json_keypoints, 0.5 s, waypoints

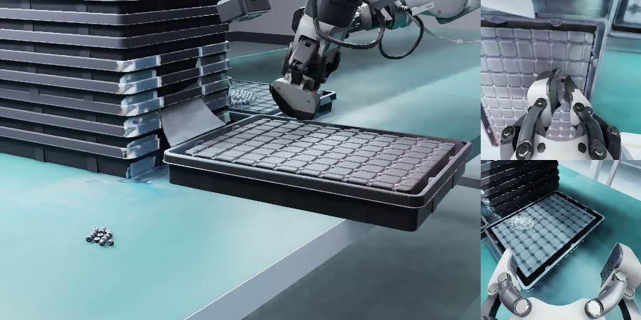R 260 -342 123, 93 26 -24, 27 -96 2, 121. L 271 -19 64, 29 -11 -95, -38 -92 -1, 4. Camera 288 767 233, 6 -96 -29, -100 -7 0
{"right": {"points": [148.0, -373.6, 152.2, 241.0, -274.6, 122.3, 279.4, -409.9, 124.4]}, "left": {"points": [236.8, -4.9, 177.7, 266.8, -29.6, 63.6, 276.0, -7.6, 63.7]}}

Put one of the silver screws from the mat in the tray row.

{"left": {"points": [224.1, -27.1, 177.6, 253.8, -51.4, 63.4, 262.1, -31.9, 63.4]}}
